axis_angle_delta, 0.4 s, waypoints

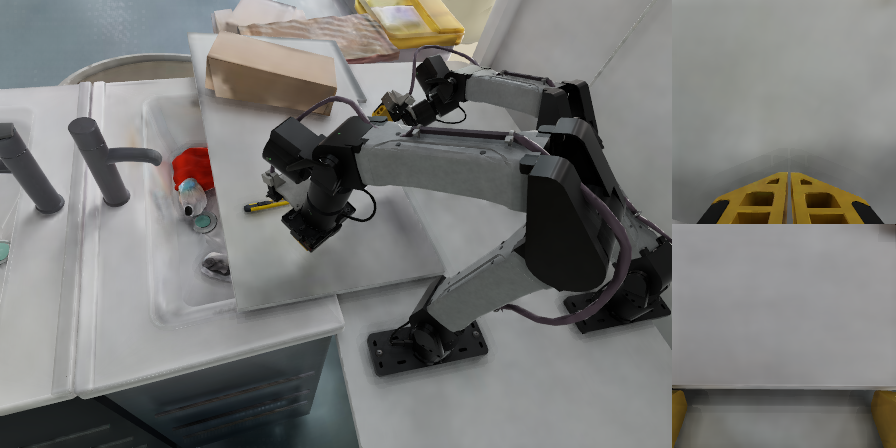R 500 127 11, -8 84 -54, 100 9 -1, 94. L 194 365 92, 16 10 -98, 56 -83 1, 0. Camera -171 467 663, 55 -22 -81, -22 -97 11

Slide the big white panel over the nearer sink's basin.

right position: 0.2 -0.7 -1.2; rotation: -0.85 0.26 -0.46 4.4; gripper: 9.4
left position: -1.0 0.1 -1.7; rotation: -0.29 0.72 0.63 3.9
